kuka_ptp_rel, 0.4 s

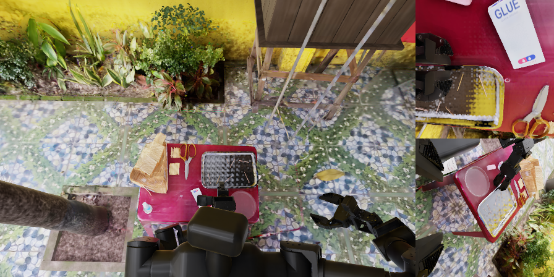R joints -23 -120 80 -109 -63 -36 36, 266 -434 244, 43 61 -67, 82 -58 0, 82. L joints -19 1 -73 -86 103 -75 54, 402 -39 22, 58 2 -81, 81 2 58, 10. Camera -11 40 1398, 46 0 -89, 2 -100 1

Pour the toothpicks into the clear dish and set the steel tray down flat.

R: GRIP(82.1)
L: PTP_REL {A1 6.55, A2 0.22, A3 -0.76, A4 -1.62, A5 -2.45, A6 -1.18, A7 -19.06}
L: GRIP(0.0)
